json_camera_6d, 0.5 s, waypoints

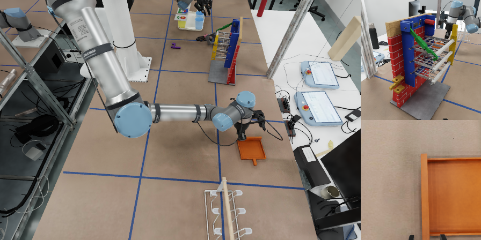R 319 85 1061, 16 56 81, 3 82 -57, 36. L 188 -747 1381, 32 94 -5, -92 31 -23, 31. Camera 972, 1 -58 -82
{"right": {"position": [0.319, 0.085, 1.061], "rotation": [0.986, -0.118, -0.119, 0.029, 0.819, -0.573], "gripper": 0.036}, "left": {"position": [0.188, -0.747, 1.381], "rotation": [0.199, -0.122, -0.972, -0.925, 0.305, -0.228], "gripper": 0.031}}

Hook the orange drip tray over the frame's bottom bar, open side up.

{"right": {"position": [0.333, 0.097, 1.077], "rotation": [0.986, -0.118, -0.119, 0.029, 0.818, -0.574], "gripper": 0.037}, "left": {"position": [0.187, -0.747, 1.381], "rotation": [0.199, -0.122, -0.972, -0.925, 0.305, -0.227], "gripper": 0.030}}
